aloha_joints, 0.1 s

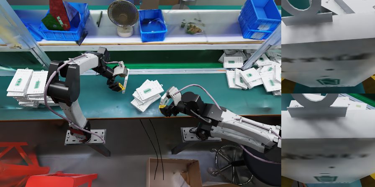R joints 57 31 16 -20 8 8, 150 -118 108, 55 61 -57, 72 -69 -4, 77. L joints -15 103 67 -50 49 79, 284 105 94, -14 -74 -66, -99 13 7, 80. Camera -194 40 843, 47 -3 -88, -3 -100 2
[-0.262, 1.793, 1.166, -0.867, 0.859, 1.379, 0.85, 0.989, 0.547, 0.277, -0.345, 0.135, 0.136, 0.82]

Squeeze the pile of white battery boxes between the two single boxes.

[-0.308, 1.978, 1.318, -0.966, 1.066, 1.629, 0.64, 1.007, 0.555, 0.154, -0.131, 0.077, 0.053, 0.64]
